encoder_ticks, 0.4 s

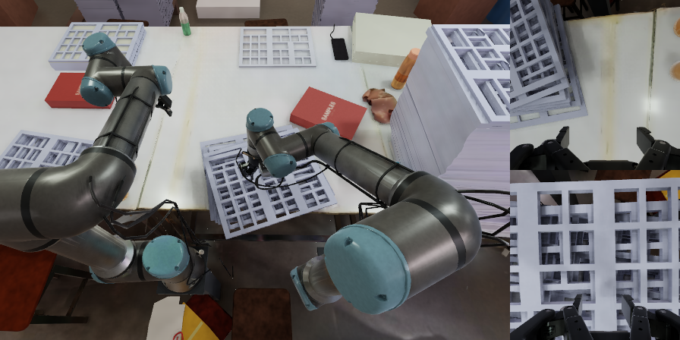R joints 115 -94 124 -121 -90 8, 317 13 118, 1 0 -100, -30 95 0, 55. L joints 93 -89 103 -105 -103 4, 490 378 243, 5 -23 -97, 2 97 -23, 87. Camera -171 19 984, 51 1 -86, 1 -100 -1
3358,983,3464,668,1022,2135,55,3111,1030,3215,850,871,2089,87

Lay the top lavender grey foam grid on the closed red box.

3369,976,3469,676,1023,2129,56,3111,1030,3215,851,871,2089,87
